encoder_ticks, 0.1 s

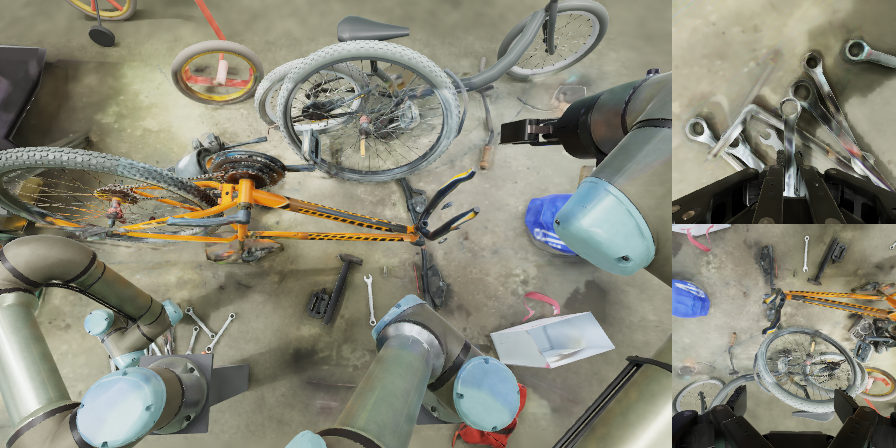R joints 46 -126 111 -95 -71 -40, 376 -364 985, 46 2 -89, 0 100 3, 87. L joints 130 11 104 -206 -90 -109, 176 634 45, -1 0 -100, -50 -87 0, 11. Camera 73 -46 1471, 33 -2 -94, -3 -100 1
2566,613,3316,962,1242,1596,87,3527,2176,3231,-295,1026,803,11

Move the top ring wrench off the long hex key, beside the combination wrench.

2566,613,3316,962,1242,1596,88,3536,2176,3231,-295,1026,812,0
